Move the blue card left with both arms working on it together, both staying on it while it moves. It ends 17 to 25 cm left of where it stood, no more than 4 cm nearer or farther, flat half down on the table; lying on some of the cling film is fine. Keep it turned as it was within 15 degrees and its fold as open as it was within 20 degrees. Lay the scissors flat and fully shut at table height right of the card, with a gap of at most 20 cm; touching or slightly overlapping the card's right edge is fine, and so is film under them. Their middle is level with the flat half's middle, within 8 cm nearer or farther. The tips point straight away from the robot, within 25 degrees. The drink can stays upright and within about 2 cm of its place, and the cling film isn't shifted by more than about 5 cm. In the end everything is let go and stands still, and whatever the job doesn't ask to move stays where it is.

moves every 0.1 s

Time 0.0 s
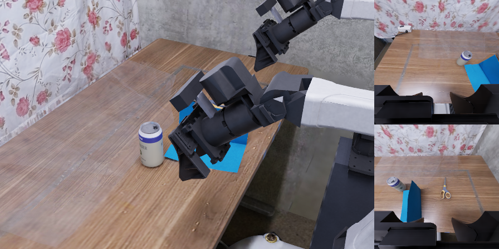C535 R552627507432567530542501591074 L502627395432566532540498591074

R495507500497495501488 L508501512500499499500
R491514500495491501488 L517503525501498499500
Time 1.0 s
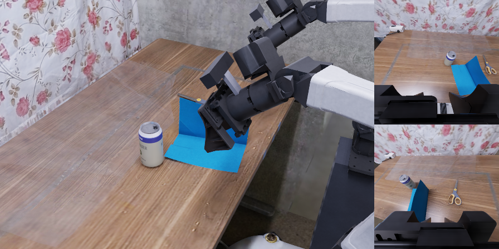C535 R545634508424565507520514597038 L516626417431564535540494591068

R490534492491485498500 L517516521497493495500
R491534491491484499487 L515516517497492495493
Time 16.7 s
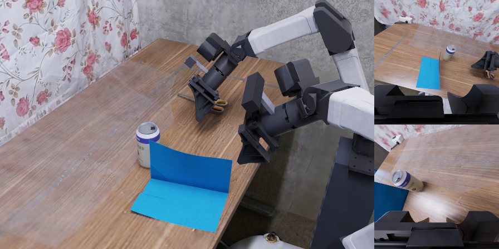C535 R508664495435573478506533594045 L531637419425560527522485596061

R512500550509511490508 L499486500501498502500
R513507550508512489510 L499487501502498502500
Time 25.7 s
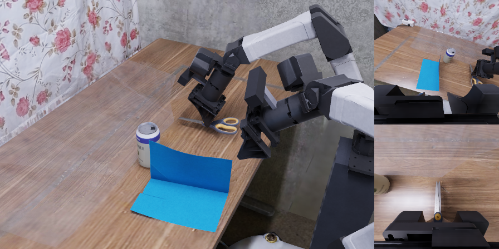C535 R516673494461590519540498591021 L530634419423558526520484597061

R499484459501499507490
R499485460501499507490
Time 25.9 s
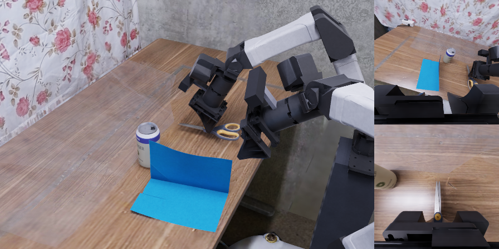C535 R517674487461590519539498592021 L530634419423558526520484597061

R498488460501499507490
R498490460501499507490
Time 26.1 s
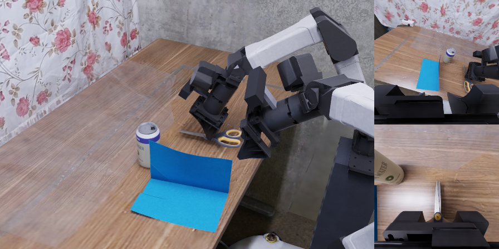C535 R517676480460590518537497593021 L530634419423558526520484597061

R498491464501500507490
R497488476500501507490
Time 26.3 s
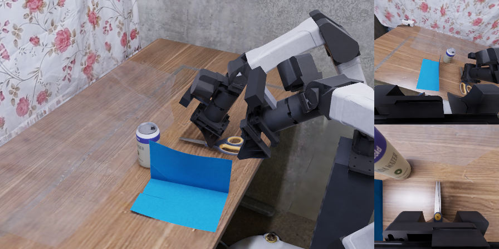C535 R518677474460590518536497593021 L530634419423558526520484597061

R496491483500501507490
R496494489500501507490
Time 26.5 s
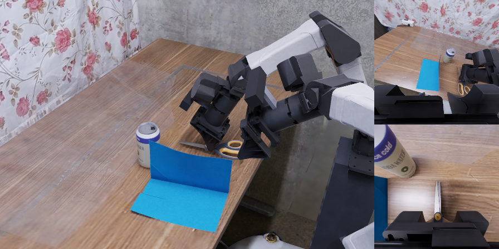C535 R518678471459590518536498593021 L530634419423558526520484597061

R498498489500500506490
R498499488500500506490
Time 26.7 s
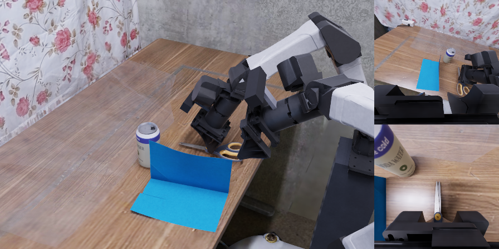C535 R518680470459589518536498593021 L530634419423558526520484597061

R497498488500499505490
R496497492500500505490
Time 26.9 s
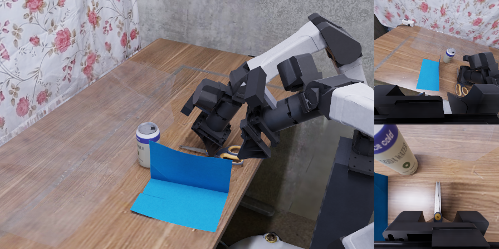C535 R518680468458589518536498593021 L530634419423558526520484597061

R497499496500500505490
R498502499500500504490
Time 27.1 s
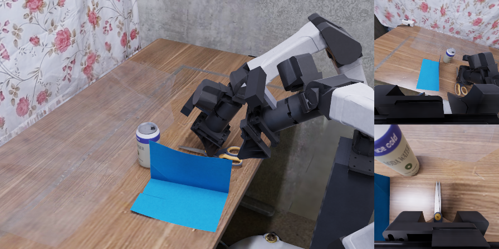C535 R517681468457588518536499593021 L530634419423558526520484597061

R500505499
R499504499
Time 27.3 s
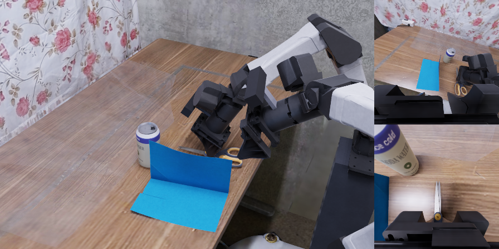C535 R517681468456588518536499593021 L530634419423558526520484597061

R500504499
R502503499
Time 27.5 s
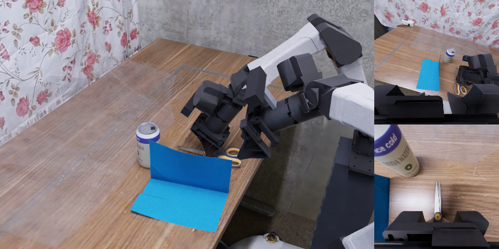C535 R516681468455587518536499593021 L530634419423558526520484597061

R503503499
R504503499
